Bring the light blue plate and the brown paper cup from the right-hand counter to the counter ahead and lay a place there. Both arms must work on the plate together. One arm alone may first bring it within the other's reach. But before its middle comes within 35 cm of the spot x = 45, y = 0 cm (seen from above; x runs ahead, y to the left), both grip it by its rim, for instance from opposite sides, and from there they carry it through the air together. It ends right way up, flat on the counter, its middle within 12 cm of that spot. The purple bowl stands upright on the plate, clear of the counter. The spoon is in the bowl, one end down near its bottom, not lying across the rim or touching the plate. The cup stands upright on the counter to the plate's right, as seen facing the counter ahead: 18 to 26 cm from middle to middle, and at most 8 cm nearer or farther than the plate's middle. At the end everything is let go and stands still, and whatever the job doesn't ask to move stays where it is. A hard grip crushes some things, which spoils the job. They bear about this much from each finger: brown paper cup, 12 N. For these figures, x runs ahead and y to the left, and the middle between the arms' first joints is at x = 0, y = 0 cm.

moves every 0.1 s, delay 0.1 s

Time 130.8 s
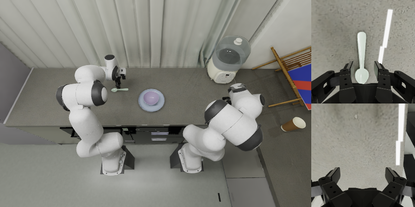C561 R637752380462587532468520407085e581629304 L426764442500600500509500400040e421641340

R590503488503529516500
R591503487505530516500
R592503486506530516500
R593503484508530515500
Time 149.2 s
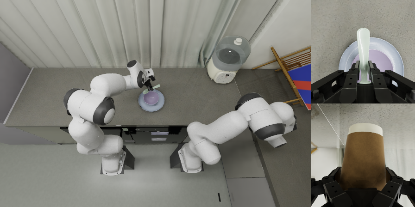C561 R683750383479531593402497479078e617641317 L503747420540592508525497403016e436634324

R402489523503479498500 L519541488504499498490
R402489522503479498500 L509544494503499499490
R402489522503479498500 L501539498
R403489521504479498500 L497534500
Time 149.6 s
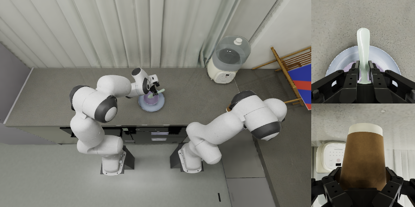C561 R660750389463532587408497462078e609637317 L509756417542590509526498403016e437635328

R403490521504479498500 L496527500503499501490
R404490520503479498500 L497523500503499501490
R404491519503479498500 L498519499503499501490
R405492518503480497500 L498517499503499501490
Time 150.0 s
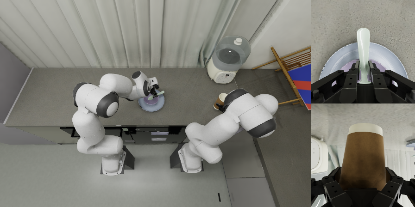C561 R630748397443530576419497441078e600633317 L509765417543590509526497404016e438638334

R406493518503480497500 L497515499503499501490
R407494517502480497500 L497513499503500502490
R408495518502480497500 L497510500503500502490
R410496519502481497500 L497507500503500502490
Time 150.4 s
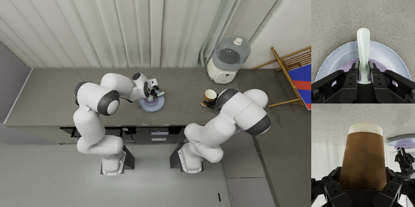C561 R603746403428531562434497425078e593632318 L509768417543590509526497404016e438639337

R411496520502481498500 L497505500504500502490
R412496521502482499500 L497504500504500502490
R412496522502483499500 L497504500503500502490
R413496522502483500500 L497504500503500502490
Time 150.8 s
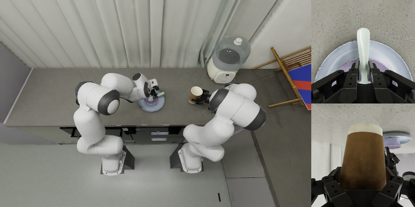C561 R577745409416532545452499412078e587631320 L509768417543590510526498404016e438639337

R419503522502484500500 L496504499
R426511523501485500500 L496503499
R447526521501490501500 L495502499
R463540518501493502500 L496501499
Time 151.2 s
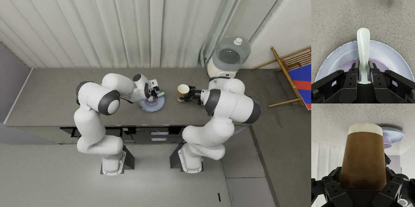C561 R556746413411534531467500406078e584631324 L509769417542590511526500404016e439640337

R481547514501497503500 L497500500
R491549512502500504500
R496543511503501504500
R496537511504501504500 L500498500
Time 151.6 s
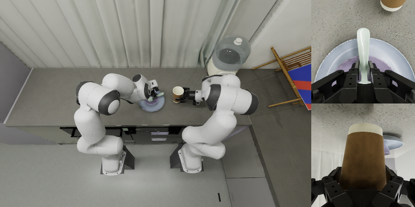C561 R550759414410534525472498404078e589636335 L508769417541590511526500404016e439640337

R497529511504501503500 L500498500
R497523511504502503500 L500498500
R498518510504502502500 L500498500
R498515509504502502500 L500498500
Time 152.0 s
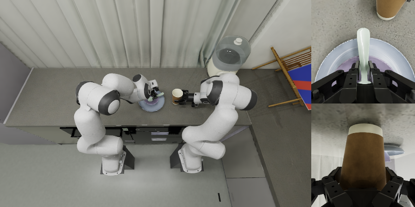C561 R550765414409533525472497404078e593640342 L508769417541590511526500403016e439640337

R498511508504502502500 L500498500
R498508508504502502500
R498505508503502502500
R498504508503502502500
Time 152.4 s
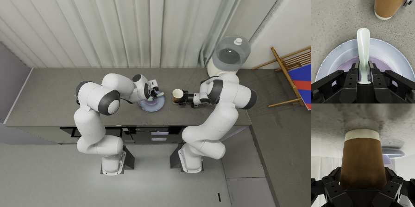C561 R550768415409533525472498404078e594641344 L508769417541590512526501403016e439640337

R498503507503502502500
R498503507503502502500
R498503505503501501500
R498503504
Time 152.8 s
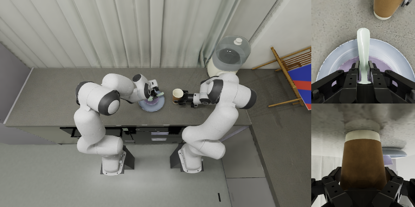C561 R550768416409532527471499404078e595642345 L509769417541590512526501403016e439639337

R498501502
R498500501
R498499500
R499498500
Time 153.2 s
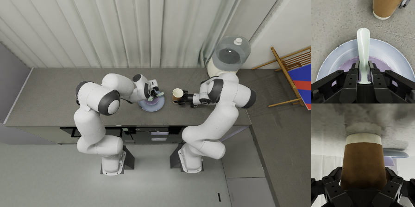C561 R549769417409531528471500404078e595643346 L509769417541590512526501404016e439639337

R499498500
R499498500
R499498499
R499498499
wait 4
R500499499500500500507 L500500500500500500514
R500499499500500500507 L500500500500500500512
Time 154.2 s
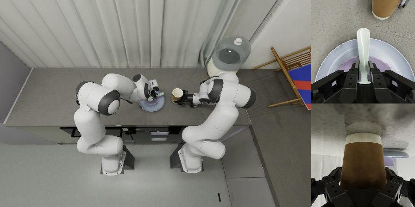C561 R549769417409531528471500404079e595643346 L509769417541590511526500404016e439639337

R500499499500500500505 L500500500500500500512
hold
hold
hold
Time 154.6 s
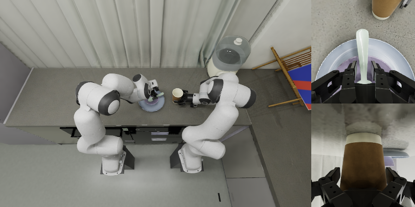C561 R549769417409531528471501404085e595643346 L509769417541590511526500404028e439639336

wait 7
R503500497 L499496499
R506500495 L497493499
R516499493 L493485498
R525499490 L489478497
R537496487 L483468496
R545494484 L478461495
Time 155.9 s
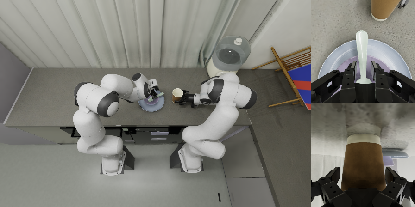C561 R553769416409531528470501405085e596642344 L507764417541590511526500403028e438637332

R552488481 L468453492
R555483480 L460447489
R549471482 L453450487
R542460484 L449455485
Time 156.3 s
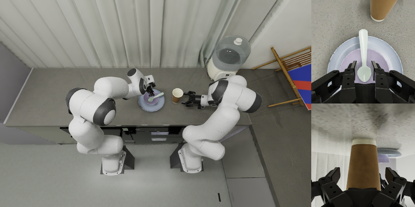C561 R568765411409530529470501405085e599640339 L498751415541591510527499404028e436633319

R531458488 L454465485
R522459490 L460473487
R514469491498498499500 L473482490
R510479491497498499500 L482488493
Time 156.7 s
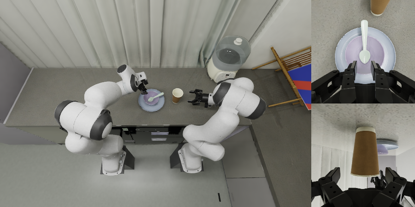C561 R575754410409530530470502405085e597637333 L486742412540591511528499404028e435630306

R506491490497498499500 L491494496502502498500
R505498490 L497498498501502498500
R504501491 L500500500501502497500
R504502492 L501500501501502497500
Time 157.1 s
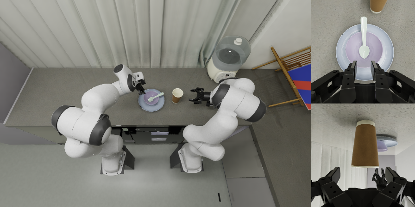C561 R576749409409531529470501405085e594635329 L483739410539591511528500404028e435630301

R505502493 L501500502501502497500
R505501495 L500500502501502498500
R504501497
R502500499
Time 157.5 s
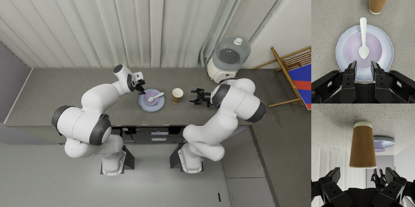C561 R577750408409531528471500404085e594635329 L483739410541591511527500404028e435630301

hold
hold
hold
hold
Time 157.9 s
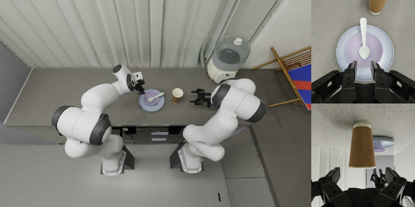C561 R577750407409531527471500404085e595635329 L483739411541590511526500403028e435630301

hold
hold
hold
hold
hold
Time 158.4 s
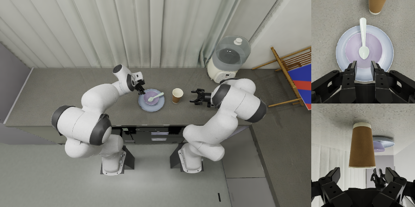C561 R577750407409531527471500404085e595635329 L483739411541590511526500403028e435630301

hold
hold
hold
hold
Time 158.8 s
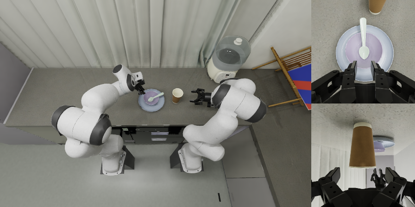C561 R578750407409531527471500404085e595635329 L483739411541590511526500403028e435630301

hold
hold
hold
hold
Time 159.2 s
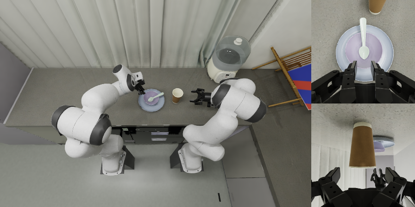C561 R577750408409531527471500404085e595635329 L483739411541590511526500403028e435630301

hold
hold
hold
hold
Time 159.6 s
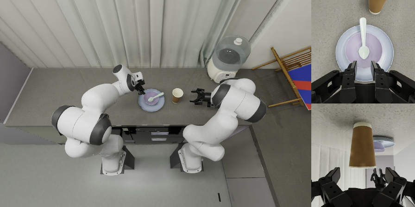C561 R577750408409531527471500404085e595635329 L483740410541590511526500403028e435630301

done
